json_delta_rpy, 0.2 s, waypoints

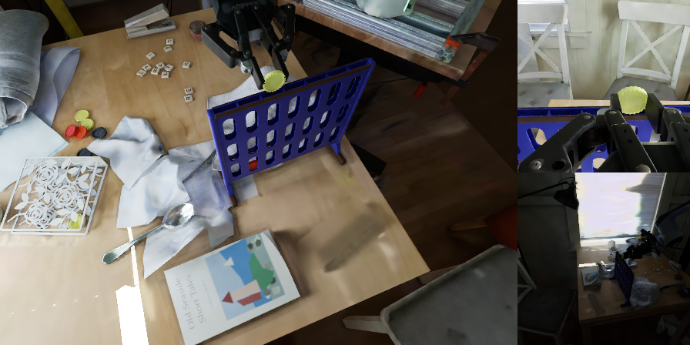R 652 31 263, 51 80 -31, 84 -54 -1, 31. Camera 899 184 535, -38 -27 -88, -57 82 0

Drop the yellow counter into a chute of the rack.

{"arm": {"position": {"x": 4.2, "y": 1.3, "z": -5.9}, "rotation": {"roll": -0.5, "pitch": -0.3, "yaw": 0.2}, "grip": 0.00}}
